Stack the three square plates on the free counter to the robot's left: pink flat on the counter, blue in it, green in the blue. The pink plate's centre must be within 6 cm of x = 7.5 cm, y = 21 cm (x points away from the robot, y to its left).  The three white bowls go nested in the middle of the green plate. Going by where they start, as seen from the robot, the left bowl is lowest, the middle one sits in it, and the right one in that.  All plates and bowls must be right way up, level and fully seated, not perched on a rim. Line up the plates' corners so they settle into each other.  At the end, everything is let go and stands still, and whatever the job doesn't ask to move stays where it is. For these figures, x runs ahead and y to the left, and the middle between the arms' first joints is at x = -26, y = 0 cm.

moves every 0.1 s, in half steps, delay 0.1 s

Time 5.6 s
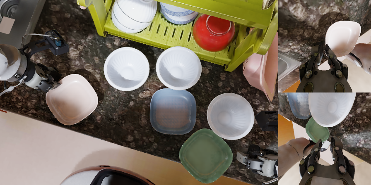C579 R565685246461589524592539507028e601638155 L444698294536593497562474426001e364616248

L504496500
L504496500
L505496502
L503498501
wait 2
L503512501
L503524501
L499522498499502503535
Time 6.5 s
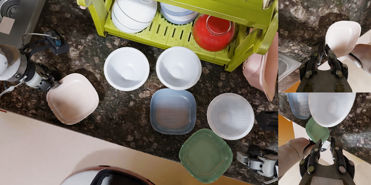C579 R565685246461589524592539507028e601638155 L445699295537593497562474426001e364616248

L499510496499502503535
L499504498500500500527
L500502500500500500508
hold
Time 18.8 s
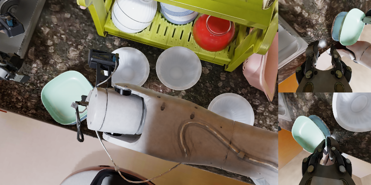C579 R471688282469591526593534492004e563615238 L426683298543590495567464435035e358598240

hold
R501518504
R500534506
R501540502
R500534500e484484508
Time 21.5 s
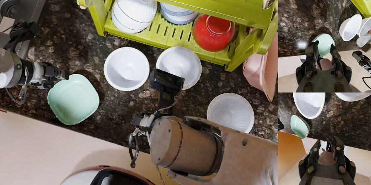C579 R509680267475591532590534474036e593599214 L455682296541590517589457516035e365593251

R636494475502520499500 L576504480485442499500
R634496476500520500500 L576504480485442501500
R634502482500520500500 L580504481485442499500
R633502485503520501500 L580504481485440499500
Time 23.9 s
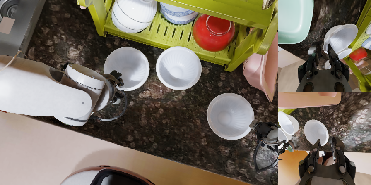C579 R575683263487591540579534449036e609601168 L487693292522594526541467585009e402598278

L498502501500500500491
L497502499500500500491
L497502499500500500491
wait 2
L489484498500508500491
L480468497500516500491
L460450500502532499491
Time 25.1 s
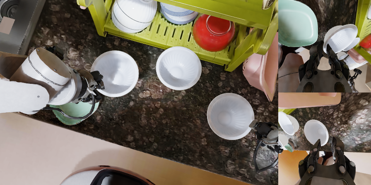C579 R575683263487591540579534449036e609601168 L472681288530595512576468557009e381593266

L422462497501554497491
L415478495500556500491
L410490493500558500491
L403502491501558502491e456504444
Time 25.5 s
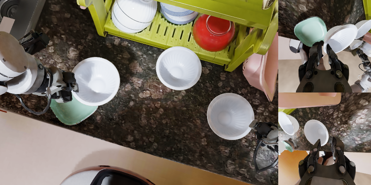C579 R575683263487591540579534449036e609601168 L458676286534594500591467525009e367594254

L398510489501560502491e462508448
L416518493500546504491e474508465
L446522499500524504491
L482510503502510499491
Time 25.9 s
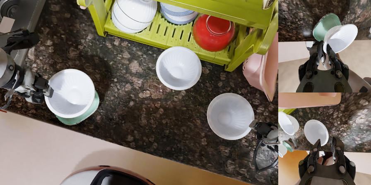C579 R575683263487591540579534449036e609601168 L444680284531594489595468496009e362596247

L495502504
hold
hold
hold
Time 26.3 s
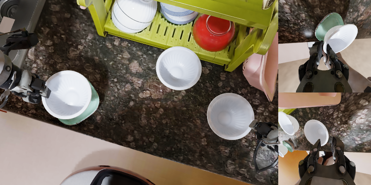C579 R575683263487591540579534449036e609601168 L443680284531594489595468495009e362596247

hold
L501520502
L501544502
L499550496
L499540496
L501522497501500502527
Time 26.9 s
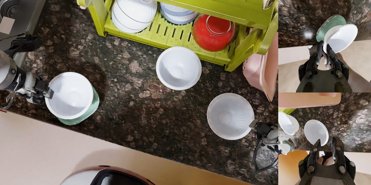C579 R575683263487591540579534449036e609601168 L443688285532594490594467494009e363596248

L501510497501500502527
L501502497500500500522
L500502500500500500506
hold
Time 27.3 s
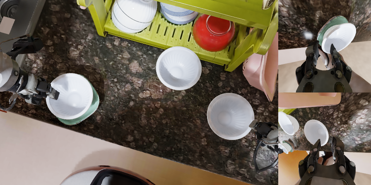C579 R575683263487591540579534449036e609601168 L443689285531594490595468494035e363596249

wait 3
L499478498
L497456499500496500500
L545452500502484499500
L590460496501474497500
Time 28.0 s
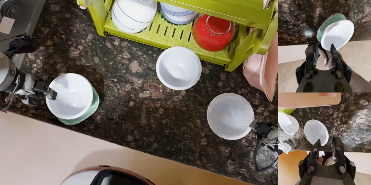C579 R575683263487591540579534449036e609601168 L445683285532595492595468501035e364596250

L617468487501472497500
L619474488500470500500
L624482495500470500500
L627490502500470500500
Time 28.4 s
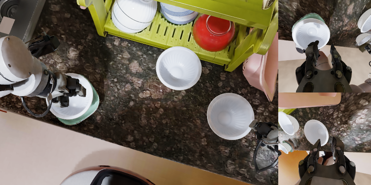C579 R575683263487591540579534449036e609601168 L469678284534594500591467524035e376593262

L626502511500470500500
L627506519502468499500
L622512525500468500500
L622514529500468500500
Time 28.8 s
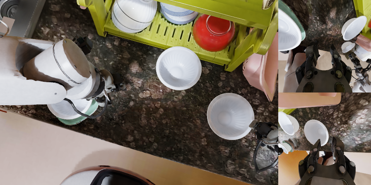C579 R575683263487591540579534449036e609601168 L494679287533594508583467546035e398593275

L612516533502470499500
L605518529502474499500
L577514523500480500500
L554508514499486498500
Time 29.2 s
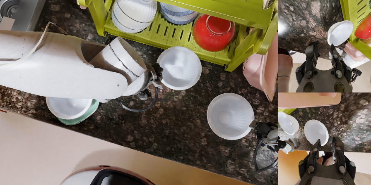C579 R575683263487591540579534449036e609601168 L514682293531594515572467561035e417595280

L527504509499492498500
L510500503
hold
hold
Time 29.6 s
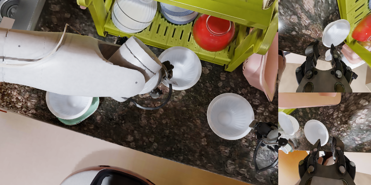C579 R575683263487591540579534449036e609601168 L517683294531594516570467563035e423596281

hold
L503520503500502500495
L506544504501502502495
L506554504501500502492
L508548505500500500494
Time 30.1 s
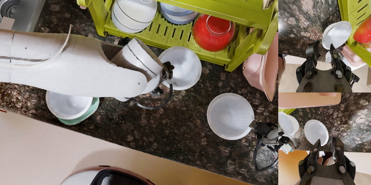C579 R575683263487591540579534449036e609601168 L518689295530594516571466562030e425599281

L506528504500500500470
L503514501500500500473
L502502499500500500485
L500502500500500500491
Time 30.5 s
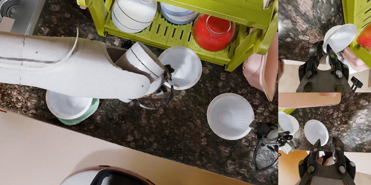C579 R575683263487591540579534449036e609601168 L519693296530594516570466562009e426601281

L486484492500504500491
L471466485500510500491
L449456478500516500491e431480498
L435456473501520497491e416482493
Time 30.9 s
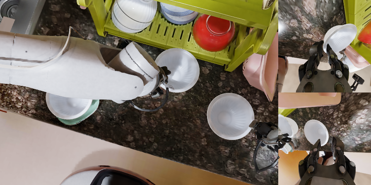C579 R575683263487591540579534449036e609601168 L513688293531594514575467557009e420598280

L447468477501514497491
L464476483499510498491
L482488492
L494496500
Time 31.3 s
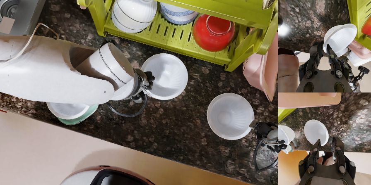C579 R575683263487591540579534449036e609601168 L506683289533594511579466551009e410596279

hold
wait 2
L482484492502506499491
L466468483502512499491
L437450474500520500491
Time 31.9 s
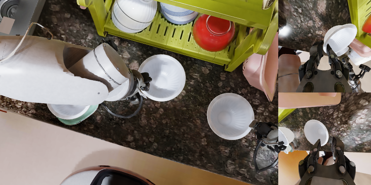C579 R575683263487591540579534449036e609601168 L502681287534594510581466548000e404594277

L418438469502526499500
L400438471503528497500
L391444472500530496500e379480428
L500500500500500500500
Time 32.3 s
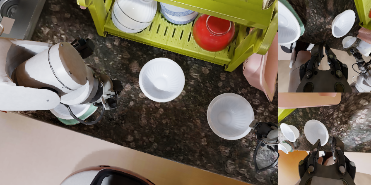C579 R575683263487591540579534449036e609601168 L483670280536593502589465529000e388591271

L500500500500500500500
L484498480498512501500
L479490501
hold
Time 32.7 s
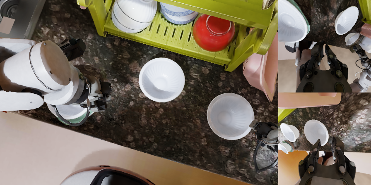C579 R575683263487591540579534449036e609601168 L483670280536593502589465529000e384589268

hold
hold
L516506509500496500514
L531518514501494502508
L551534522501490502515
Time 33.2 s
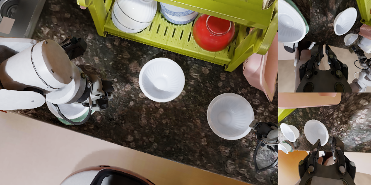C579 R575683263487591540579534449036e609601168 L486671281536593503589465531008e388589270

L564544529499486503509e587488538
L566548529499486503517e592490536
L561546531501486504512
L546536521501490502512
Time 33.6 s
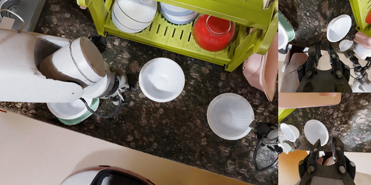C579 R575683263487591540579534449036e609601168 L499679288535593507585465540025e402589276

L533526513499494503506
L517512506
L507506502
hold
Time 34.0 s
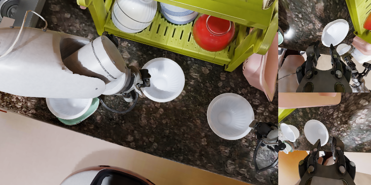C579 R575683263487591540579534449036e609601168 L503682290534594508584466542030e409591278

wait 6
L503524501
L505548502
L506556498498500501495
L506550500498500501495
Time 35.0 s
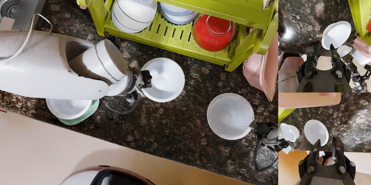C579 R575683263487591540579534449036e609601168 L505689290534594508584466542030e411594279

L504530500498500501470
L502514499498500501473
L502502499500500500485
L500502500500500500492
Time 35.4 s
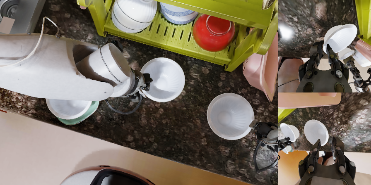C579 R575683263487591540579534449036e609601168 L505693290534594508584466543008e412596280

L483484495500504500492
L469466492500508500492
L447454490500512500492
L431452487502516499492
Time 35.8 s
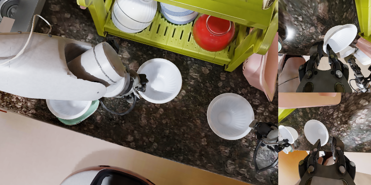C579 R575683263487591540579534449036e609601168 L500688289534594505586466538008e407593278

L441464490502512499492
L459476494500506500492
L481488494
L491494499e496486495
